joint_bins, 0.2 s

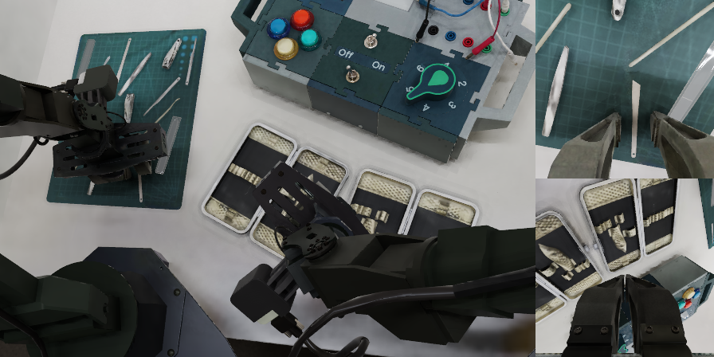R joints 82 12 36 -50 38 -15, 145 62 115, 47 18 -86, 57 69 45, 0. L joints 12 15 59 -2 14 2, 218 338 14, 3 1 -100, 20 -98 -1, 23. Camera -4 -1 712, 28 19 -94, 5 -98 -18

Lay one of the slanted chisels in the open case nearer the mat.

128 128 128 128 128 128 0 128 123 126 129 131 126 82
